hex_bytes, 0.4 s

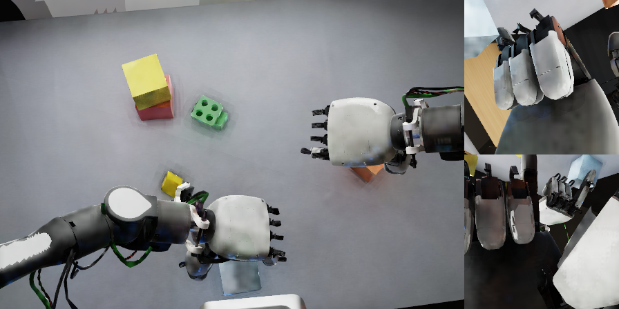R 184 850 233, -6 94 -34, 98 0 -18, 89, tips 34 133 70, 39 16 79, 26 76 4, 40 74 -8, 53 73 -26. L 8 922 75, 13 70 -70, 98 0 18, 89, tips 31 -132 73, 32 -18 78, 20 -73 12, 33 -72 -2, 47 -71 -15. Camera 974, 0 96 26, 100 0 0

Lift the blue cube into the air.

80080080080080080005280080080080080080080080080080080080080080080083080383480580D81593D82489380381A78F7F6800800800800800800800800800
